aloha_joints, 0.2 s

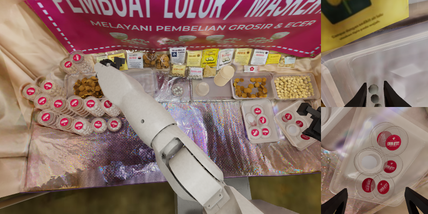R joints 13 -17 11 110 87 -53 93, 378 -238 97, 6 -12 -99, 79 -60 12, 74. L joints 30 7 45 -46 -82 35 61, 600 550 15, 17 -2 -98, -18 -98 -1, 22. Torso joints -168. Base. Camera 272 394 775, 28 -4 -96, -3 -100 3
[0.532, 0.124, 0.781, -0.799, -1.428, 0.615, 1.064, 0.25, 0.228, -0.292, 0.192, 1.914, 1.514, -0.924, 1.621, 0.83, -0.168, 0.000, 0.000, 0.000]

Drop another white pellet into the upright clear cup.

[0.532, 0.124, 0.781, -0.799, -1.428, 0.615, 1.063, 0.19, 0.228, -0.292, 0.192, 1.914, 1.514, -0.924, 1.621, 0.83, -0.168, 0.000, 0.000, 0.000]
